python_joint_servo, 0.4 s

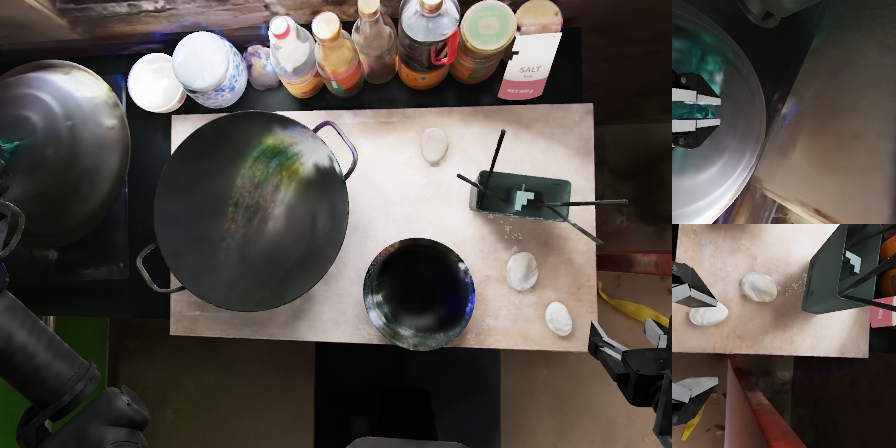R joints 68 -27 -30 -156 -53 60 -16, 162 -311 143, 46 4 -88, 9 -100 0, 69. L joints -3 31 40 -97 23 61 -2, 434 688 225, 69 44 -57, 53 -84 0, 15. Camera 280 12 871, 5 14 -99, 1 -99 -14
right.servo_j([1.192, -0.468, -0.530, -2.719, -0.921, 1.044, -0.288])
right.gripper.move(0.069)
left.servo_j([-0.045, 0.539, 0.703, -1.691, 0.407, 1.068, -0.034])
left.gripper.move(0.015)

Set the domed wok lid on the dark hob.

right.servo_j([1.205, -0.485, -0.530, -2.714, -0.940, 1.018, -0.304])
right.gripper.move(0.068)
left.servo_j([-0.143, 0.595, 0.671, -1.473, 0.368, 0.942, -0.036])
left.gripper.move(0.000)
